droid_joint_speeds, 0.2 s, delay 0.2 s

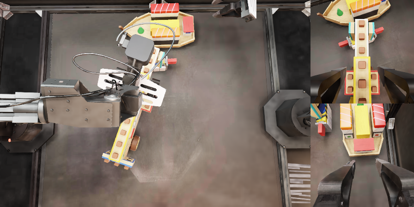R joints -66 5 20 50 55 -93, 333 -176 153, 0 70 -71, 100 0 0, 33. L joints -1 7 5 33 72 -79, 102 53 190, 47 -17 -87, -33 -94 1, 52. Camera -29 15 697, 13 0 -99, -1 -100 0

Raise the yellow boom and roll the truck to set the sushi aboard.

[0.00, 0.00, 0.00, 0.00, 0.00, 0.00, 0.42, 0.00, 0.03, 0.06, 0.02, -0.08, -0.05, 0.11]
